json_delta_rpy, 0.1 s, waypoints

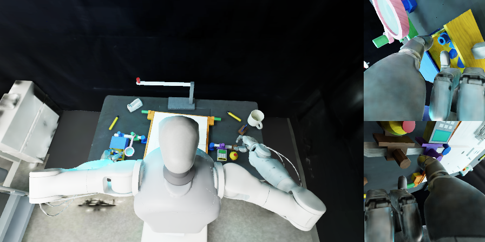R 288 -352 119, 10 38 -92, -90 43 8, 36, tips -49 -74 200, -46 -120 200, -24 -78 97, -3 -79 92, 16 -86 81. L 236 384 76, 46 -49 -74, 27 87 -41, 23, tips -44 81 193, -43 113 193, -24 80 99, -4 81 93, 14 86 82. Camera -173 -13 1281, 47 1 -88, 2 -100 1

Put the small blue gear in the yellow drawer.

{"right": {"position": {"x": 0.0, "y": -0.2, "z": 0.2}, "grip": 0.41, "thumb": {"thumb_x": 0.5, "thumb_y": -1.0, "thumb_z": -0.2}, "index": {"index_x": 0.5, "index_y": 1.6, "index_z": -0.3}, "middle": {"middle_x": 0.0, "middle_y": 0.1, "middle_z": 0.1}}, "left": {"position": {"x": -0.1, "y": 0.5, "z": -0.3}, "rotation": {"roll": 0.0, "pitch": 0.1, "yaw": 0.1}, "grip": 0.27, "thumb": {"thumb_x": 0.1, "thumb_y": 0.2, "thumb_z": -0.1}, "index": {"index_x": 0.0, "index_y": -0.1, "index_z": 0.0}}}
